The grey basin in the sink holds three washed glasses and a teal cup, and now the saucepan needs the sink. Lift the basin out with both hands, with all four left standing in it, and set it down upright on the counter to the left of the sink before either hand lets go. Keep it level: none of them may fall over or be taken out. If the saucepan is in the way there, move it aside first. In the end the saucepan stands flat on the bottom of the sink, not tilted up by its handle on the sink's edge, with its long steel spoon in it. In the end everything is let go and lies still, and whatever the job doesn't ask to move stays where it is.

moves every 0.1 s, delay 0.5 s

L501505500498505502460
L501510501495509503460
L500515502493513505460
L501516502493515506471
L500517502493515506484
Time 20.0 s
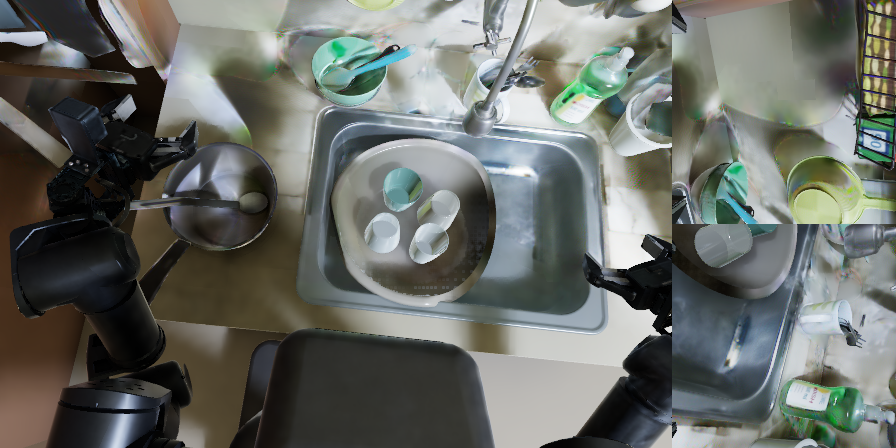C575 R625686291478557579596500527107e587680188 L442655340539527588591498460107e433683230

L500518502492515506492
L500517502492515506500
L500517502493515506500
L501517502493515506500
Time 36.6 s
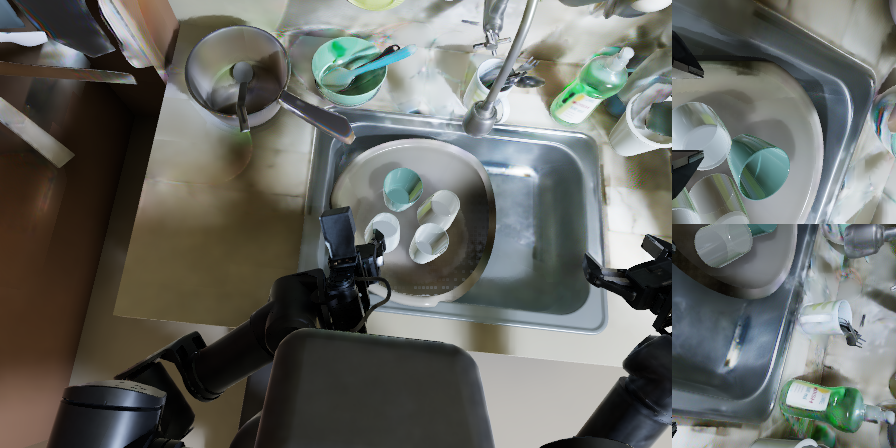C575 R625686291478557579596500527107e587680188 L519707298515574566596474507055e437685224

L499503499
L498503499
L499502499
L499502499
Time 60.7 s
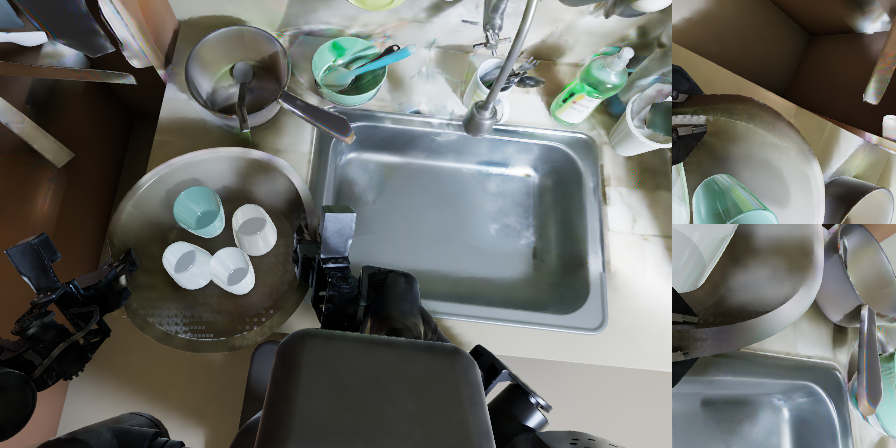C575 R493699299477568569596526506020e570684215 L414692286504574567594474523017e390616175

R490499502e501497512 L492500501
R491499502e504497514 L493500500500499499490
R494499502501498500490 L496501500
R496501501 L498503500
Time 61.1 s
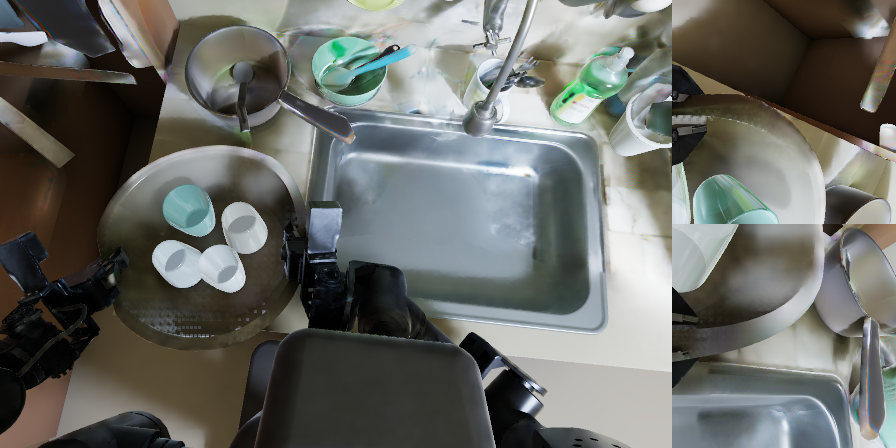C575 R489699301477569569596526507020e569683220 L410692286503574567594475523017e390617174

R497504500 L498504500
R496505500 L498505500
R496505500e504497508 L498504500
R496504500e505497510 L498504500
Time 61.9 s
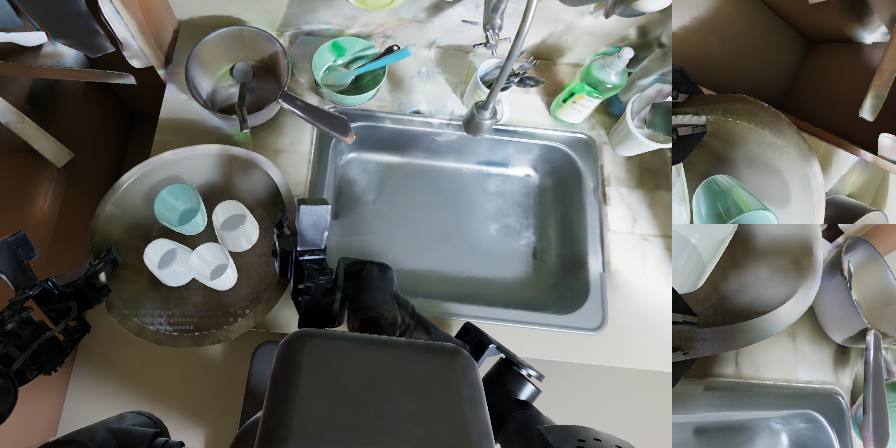C575 R484700302476568569596527508020e569682225 L405694287503574567593474525017e390617175

R497504500e503497508 L498504500
R496506499e504497509 L498505499
R497507499 L498506499
R498506499 L500505498
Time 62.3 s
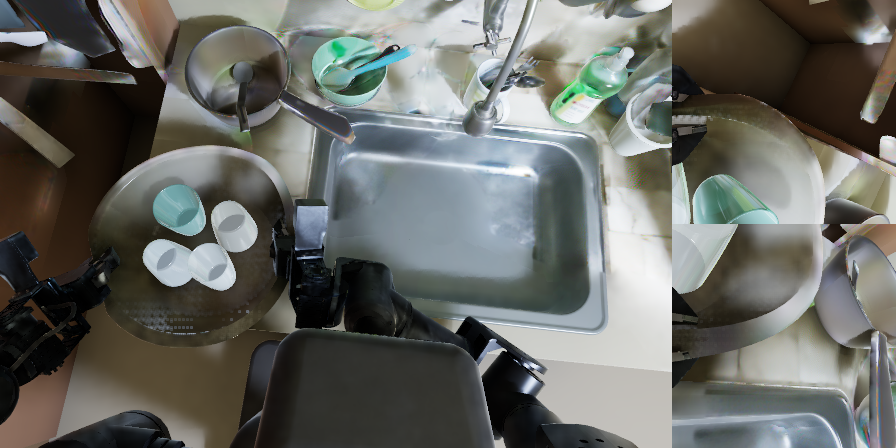C575 R484702302476568569596527508020e570682227 L405695287503574567593474525017e390618175

R499506498 L501505497
R500506497 L501504496
R500506497 L501504496
R500506497 L501504496
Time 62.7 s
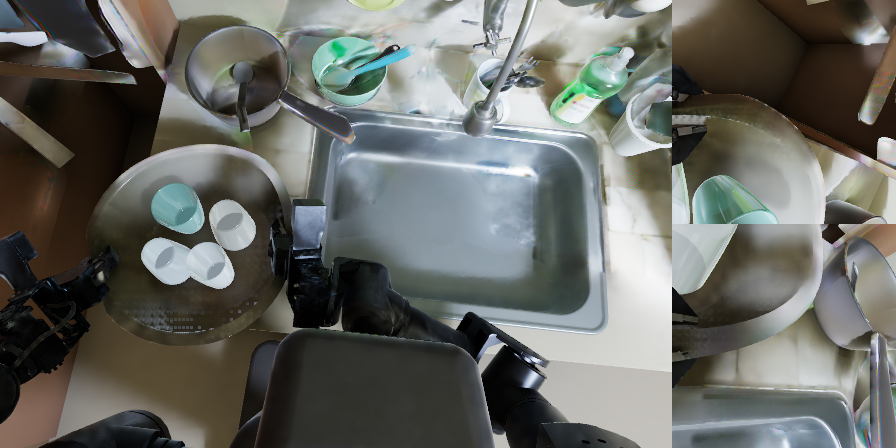C575 R482702303475568569596527508020e571681229 L403696288503573568593474525017e389618176

R500506498 L501504496
R500506498 L501503497
R500506498 L501503497
R500506498 L501502497
R500506498 L501502498
R500506498 L501501499
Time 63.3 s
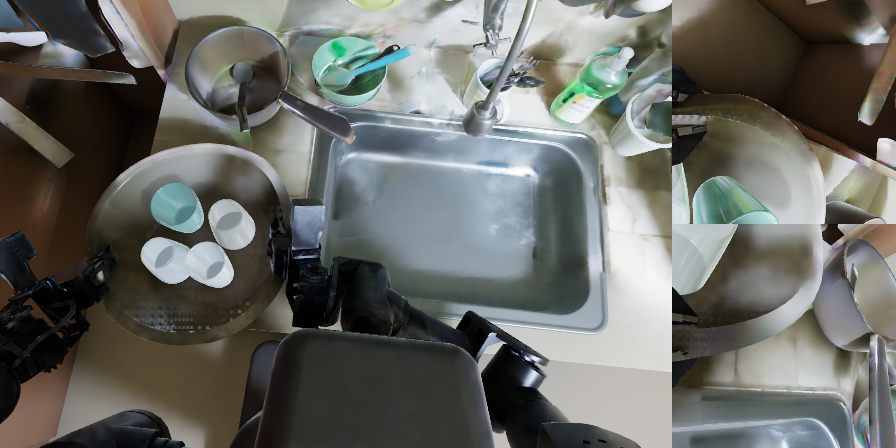C575 R482702303475567570596527508020e571681229 L403696288503573568593474524017e389619176

R500506498 L501501499
R500506498
R501506498
R501506498
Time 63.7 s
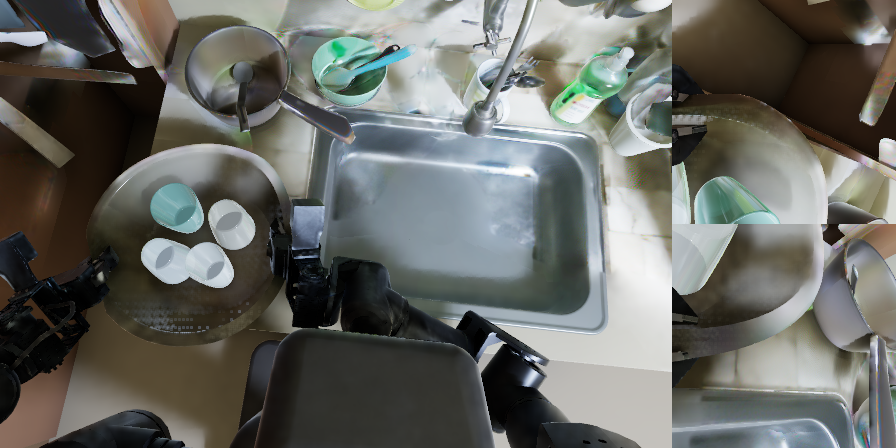C575 R482702303475567570596527508020e571681229 L403697288503574568593474525017e389618176

R501505497499500499535 L501500499500500500538
R501505497499500499535 L501499498500500500538
R503500494499500499530 L500492498501499500532
R505494492500500499510 L498487496501499501513
R505490490e507499502 L497485494
R505491490e507498502 L496485493
R505493494 L497488496
R505492495 L497487497
R505490494 L498485496
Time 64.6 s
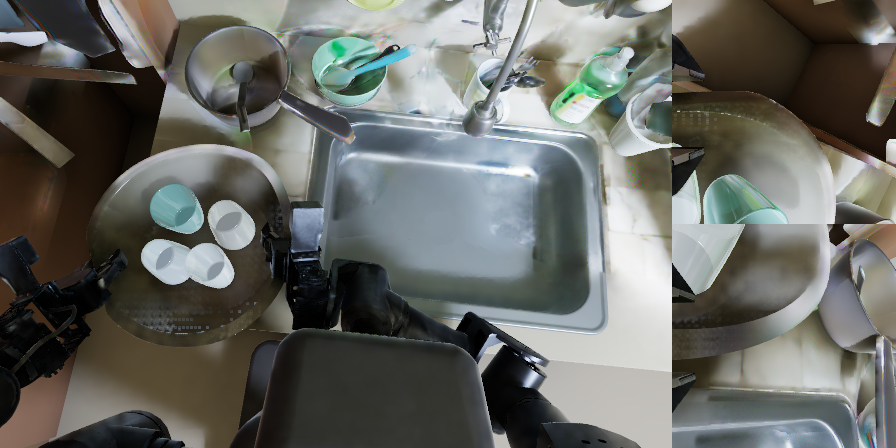C575 R482702301475568569596527509054e571681229 L404697285503575566593474525052e390617174

R504488492 L497483495
R505489492 L497483495
R505489492 L497483496
R505490493 L497484496
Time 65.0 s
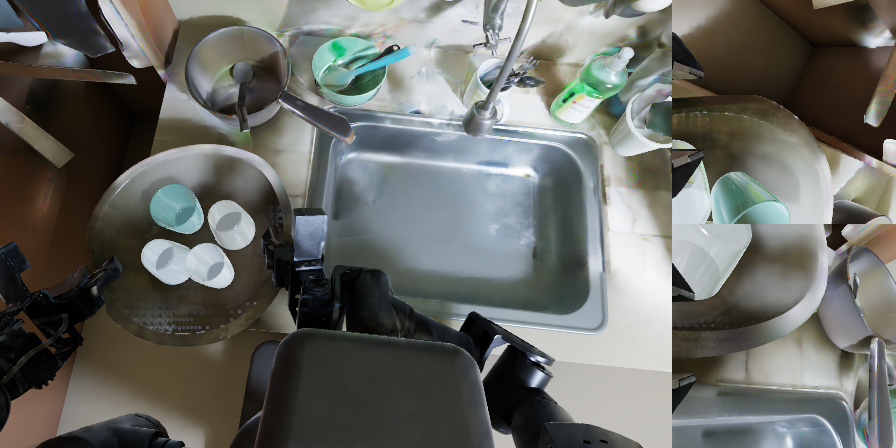C575 R483698298475568569596527509054e573681229 L404693282503575566593474525054e393614170

R503494497 L497489499
R503499500 L497494502e504503496
R503501501 L498497503e502505498
R502501501 L498496504
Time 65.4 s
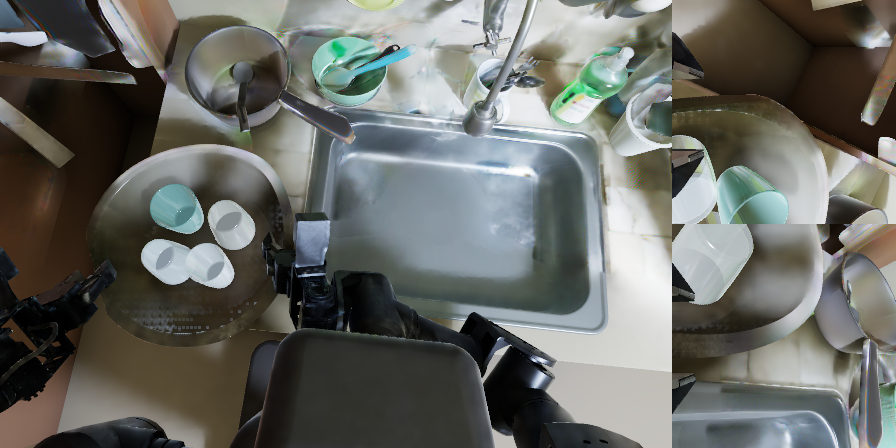C575 R484694294475568569596527509054e574681228 L404688279503575566593474525054e396611167

R502501501 L497496503
R502501501 L497496504
L498497503
L499498502
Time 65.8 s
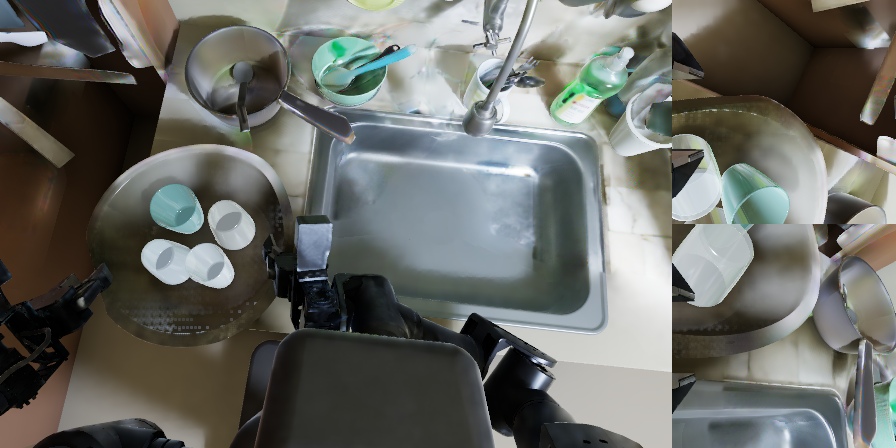C575 R485691293475568569596527509054e574681228 L404685277503575566593474525054e398609165

hold
hold
hold
R502500501e500500499
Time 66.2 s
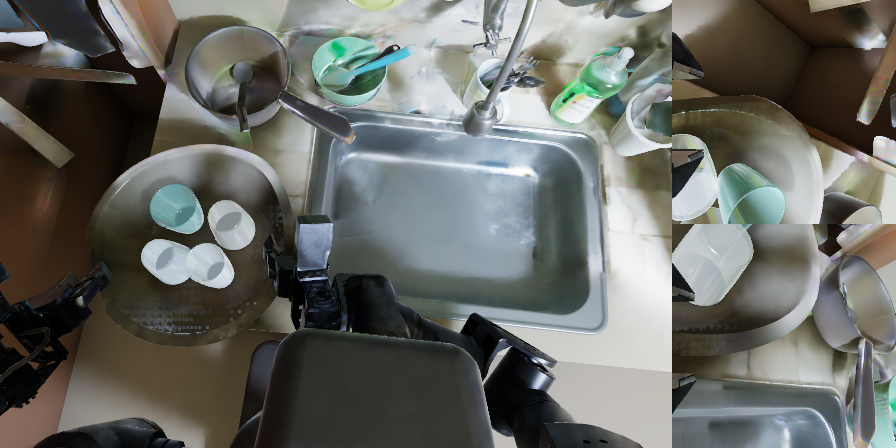C575 R485691293475568569596527509054e574681228 L403685278503575566593474525054e398610165

R507501503498503501500e502501496
R515502507497506503500e504502491
R523504510496508505500e507503485
R532507513494510506500e510503480
R541509514493512506500e512503477
R551511515494515506500e515503472
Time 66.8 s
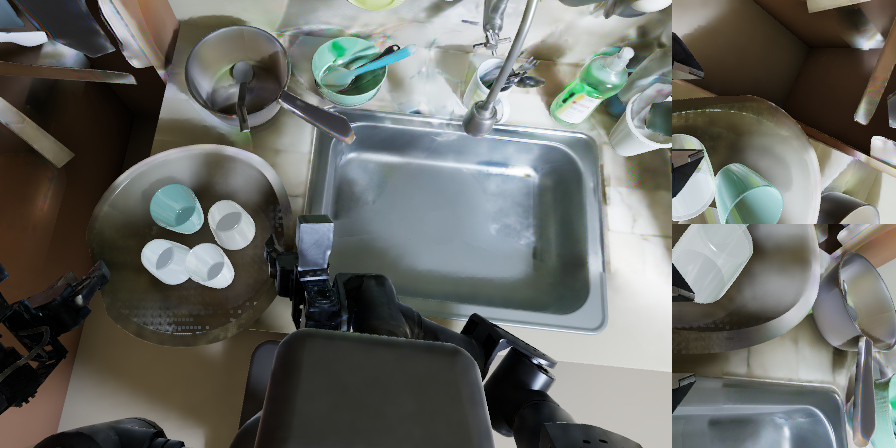C575 R486692294476568569596526508054e574681227 L403684278502574567593474525054e398610165

R560513513494516506500e517501468
R568515510494517506500e518500464
R576516508495519505500e520497462
R583516503495520504500e521495460
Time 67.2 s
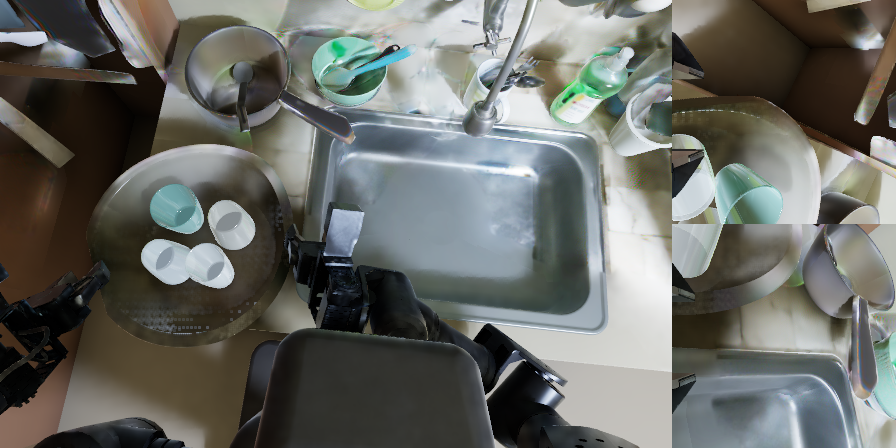C575 R497694298479571567594532495054e577682221 L403684278502574567593474525054e398610165

R589514497496519502500e521491459
R593510492498519500500e522488458
R594505487499519498500e523485458
R593500482499517496500e522481460
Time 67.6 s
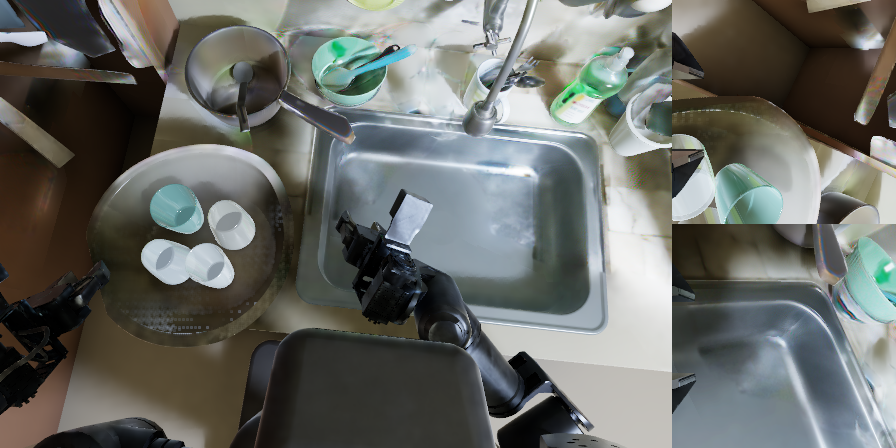C575 R521698303488575565587539471054e583682209 L403684278502574567593474525054e398610165

R590494479500515494500e522478461
R585487478502514493500e521476463
R578481477503512492500e520474465
R571477477502509491500e519472469
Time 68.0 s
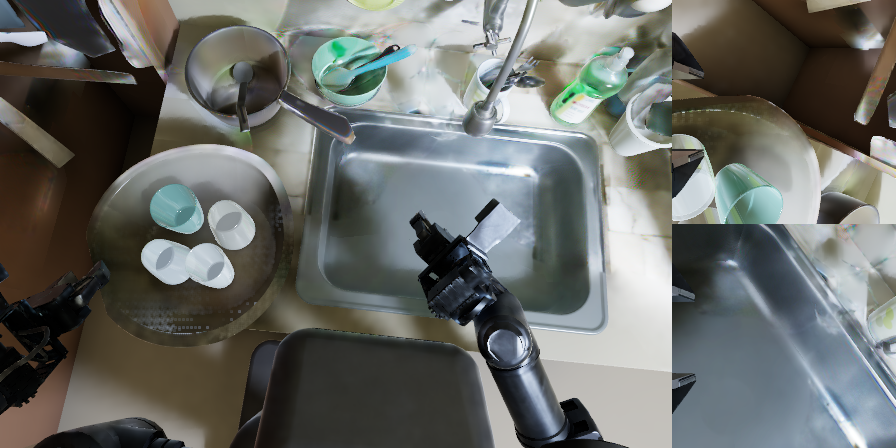C575 R556702302503577564576540448054e592678194 L403684278502574567593474525054e398610165

R563474479502507491500e518472473
R554471482503506491500e516473477
R544470484503505491500e514474480
R535471487503503492500e512476484
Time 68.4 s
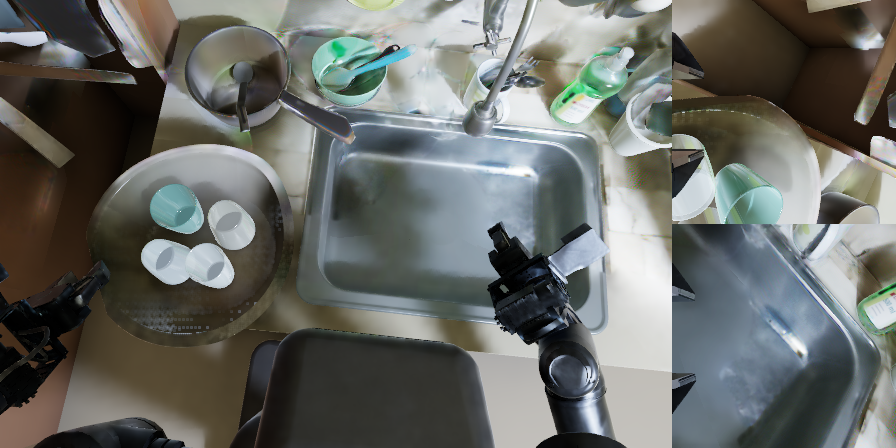C575 R591699294523575563566535434054e600670179 L403684278502574567593474525054e398610165

R527474491502501493500e511479487
R520479493502501495500e508483491
R513484496502500496500e506487493
R507491497e503492496
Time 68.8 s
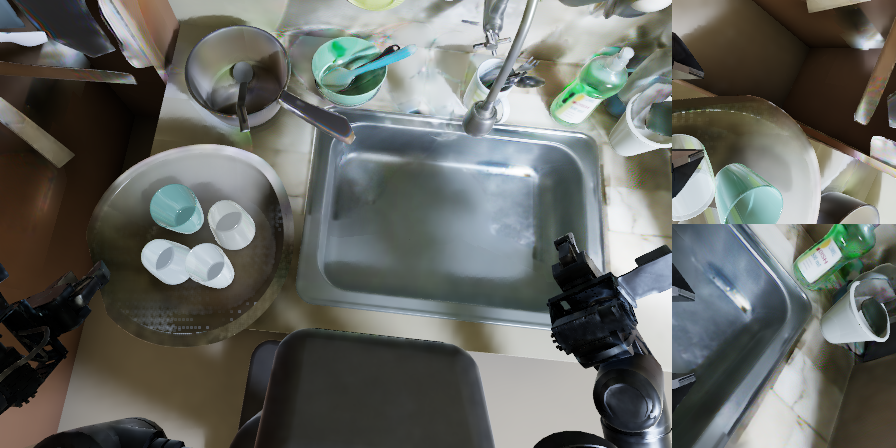C575 R615688286538569562563530429054e606660169 L403684278502574567593474525054e398610165

R502496499e502497499
hold
hold
hold
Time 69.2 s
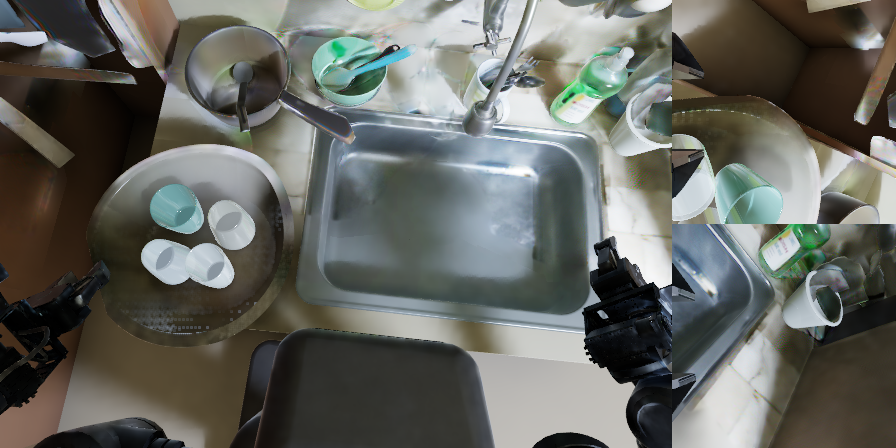C575 R626678283545563563564527428054e610653164 L403684278502574567593474525054e398610165

hold
hold
hold
hold
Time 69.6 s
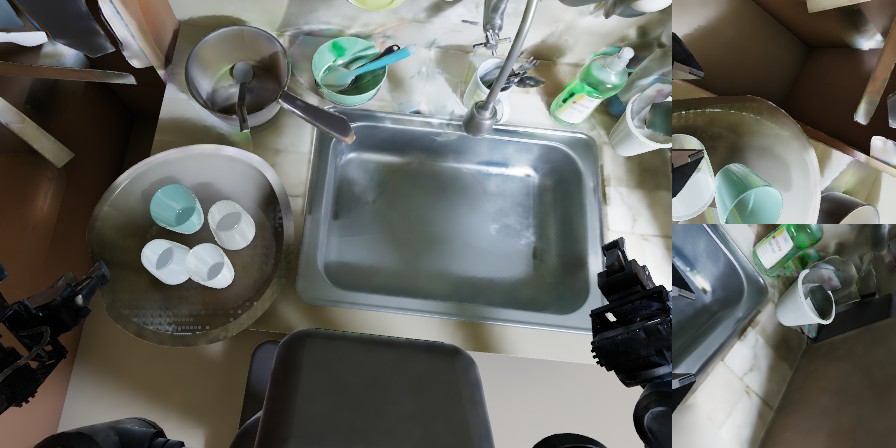C575 R627676282546562564564526428054e611651163 L403684278502574567593474525054e397610166

L504494513500501500500
L507489526500503500500
L506490523501503500500
L505492523500502500500
L507493529499502500500
L509491535500504500500
L509493535500504500500e478511536
L509496536500503500500e480511538
L510497536501503500500
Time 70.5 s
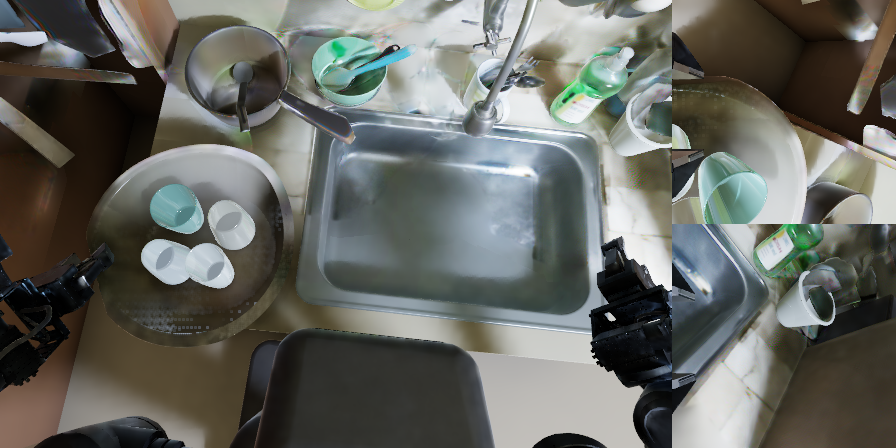C575 R627676282546562564564526428054e611651163 L406681286504574567594474523054e391611172

L511500535500504500500
L510502535499504500500
L510503535499503500500
L510503535500503500500
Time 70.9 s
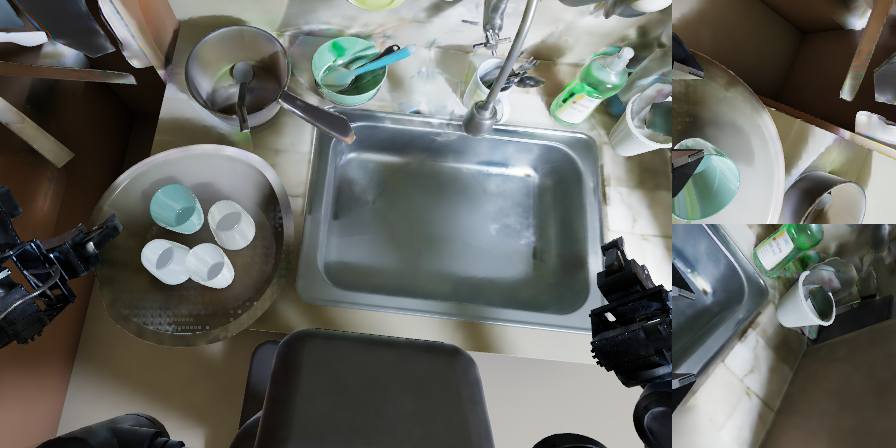C575 R627676282546562564564526428054e611651163 L409679299506575566595475520054e383613186

L510503535500503500500
L509503534499503500500
L509504534499503500500
L509504535499503500500
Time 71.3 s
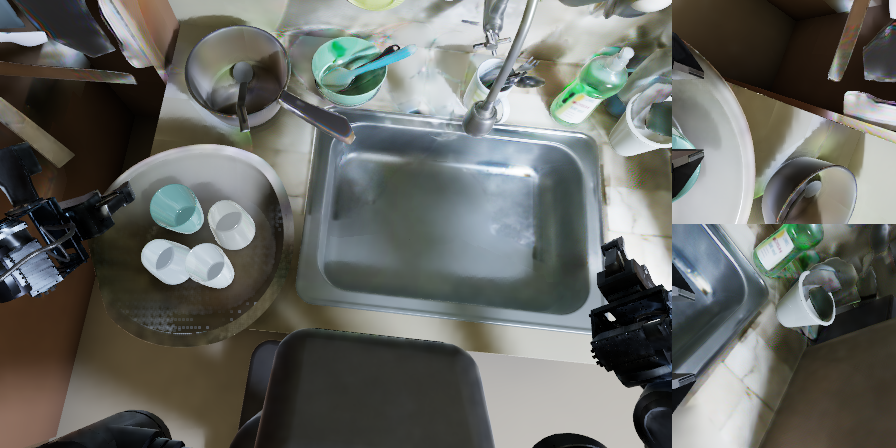C575 R627676282546562564564526428054e611651163 L413678313509575565596475515054e377615203

L510503535499503500500
L510503535500503500500
L510503535500503500500
L510504534499503500500
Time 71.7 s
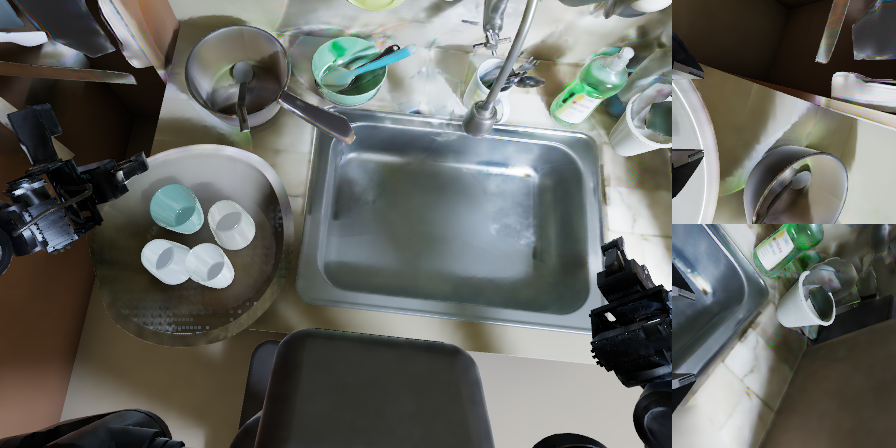C575 R627676282546562564564526428054e611651163 L417679327512575565596475511054e375614219

L510505534499503500500
L509507535499503500500
L509508533499503500500
L509512532499503500500
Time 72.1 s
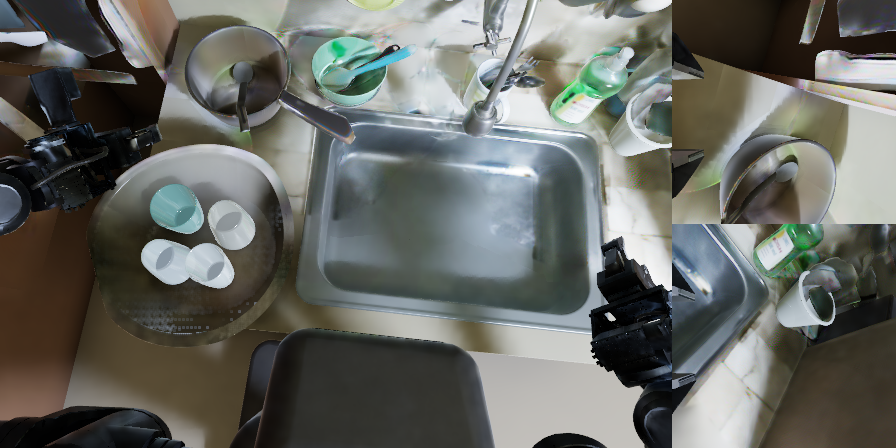C575 R627676282546562564564526428054e611651163 L421680341514575564597475507054e377613235

L508514529499503500500
L506515524e516495529
L504512518499501501500e514495522
L502508515
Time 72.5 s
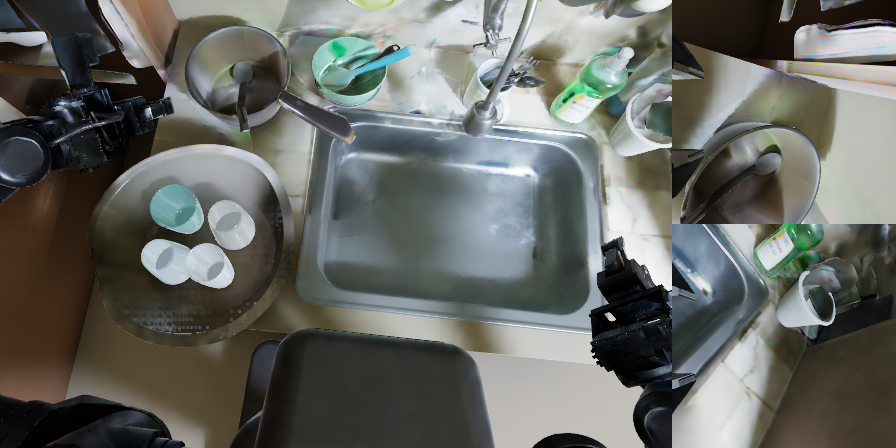C575 R627676282546562564564526428054e611651163 L426681355517576563597475503054e381612249

L502507513499501500500
L502509509
L502508507499501500500
L502507505
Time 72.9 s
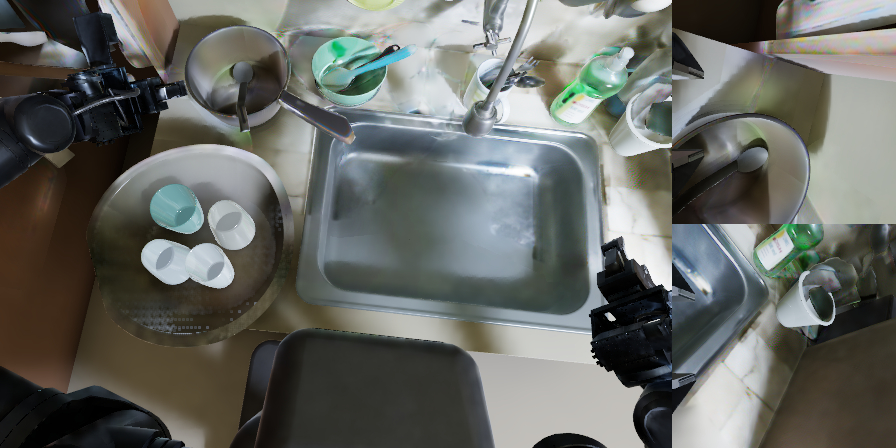C575 R627676282546562564564526428054e611651163 L429686366519576562597475500054e387612261

L501507505
L501507504
L501506504
L501506504499501500500
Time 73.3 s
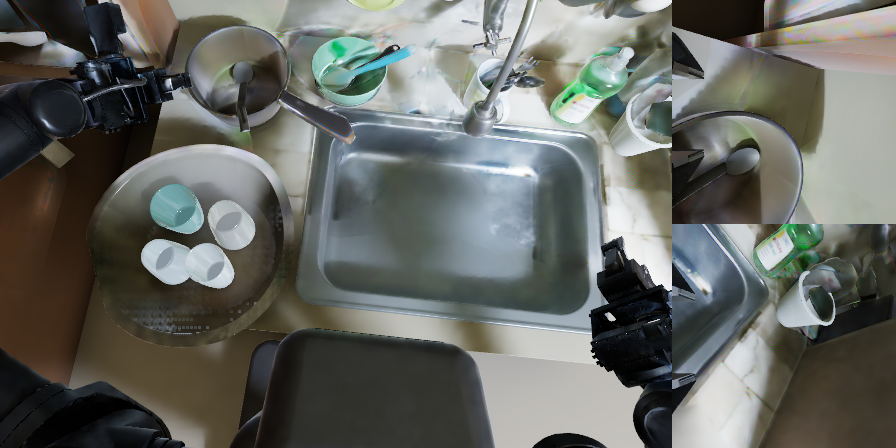C575 R627676282546562564564526428054e611651163 L430687372520576562597475499054e391611267

L501505502
L500504500
L500503498
L500503498
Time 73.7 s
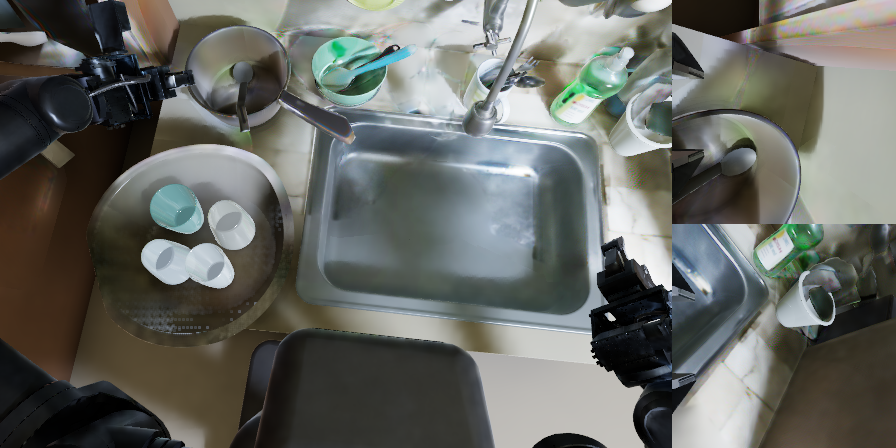C575 R627676282546562564564526428054e611651163 L431689374520576562597475499054e393612269

L500503498
L499502499
L499502499
hold
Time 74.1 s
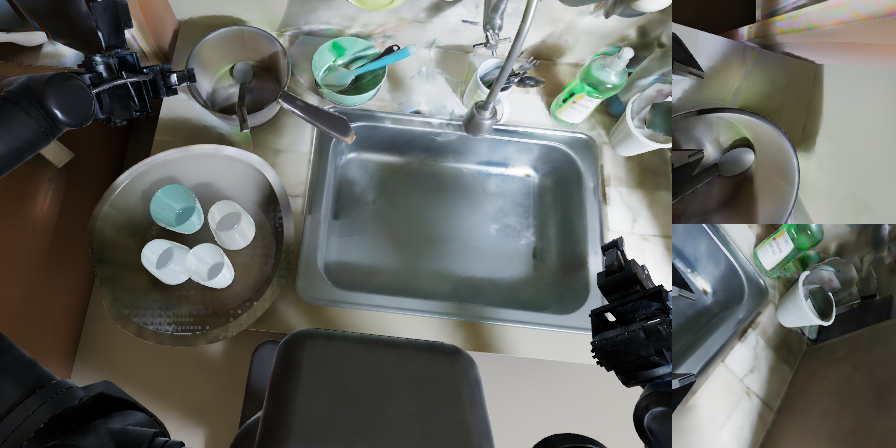C575 R627676282546562564564526428054e611651163 L431690375521576561597475498054e394612270

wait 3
L502509508
L505518515
L506523517
L505521514
L503517512
L503514510
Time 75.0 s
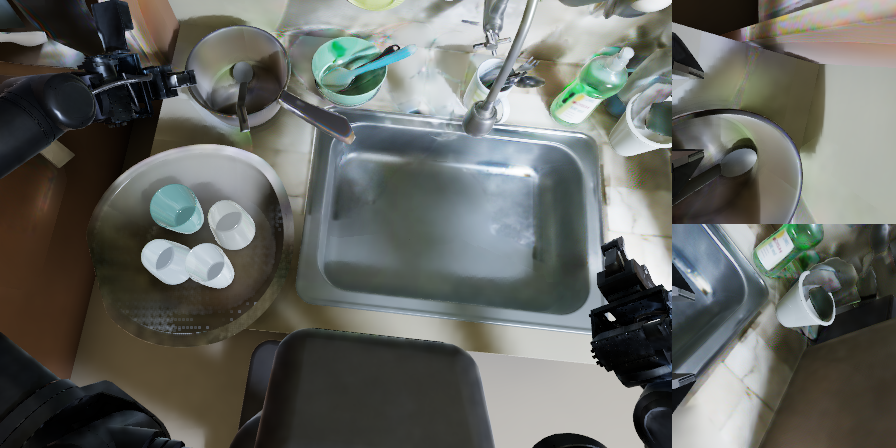C575 R627676282546562564564526428054e611651163 L431691375521577561597475498054e395612271

L501508506
L501506504
L501506505
L503507505
